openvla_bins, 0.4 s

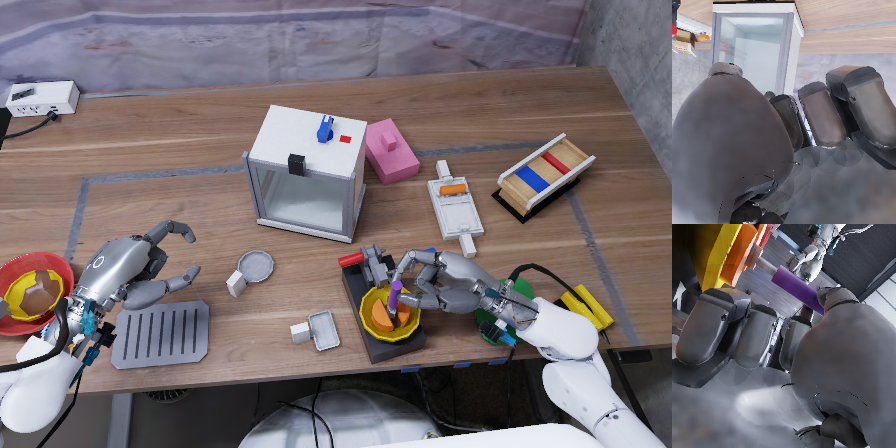R 97 101 787, -93 27 -27, 37 77 -53, 12, tips -28 -146 245, -28 -168 247, -8 -135 152, 11 -139 143, 32 -146 135. L -228 49 804, 72 -5 69, -21 -96 16, 37, tips -23 144 241, -22 188 241, 0 141 147, 18 145 139, 35 150 128. Camera 885, 0 -54 -84

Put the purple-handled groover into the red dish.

127 116 108 128 128 128 0 128 128 128 128 128 128 128 128 128 128 128 128 128 128 128 135 133 131 124 144 119 106 128 128 128 128 128 128 128 128 128 128 128 128 128 128 128
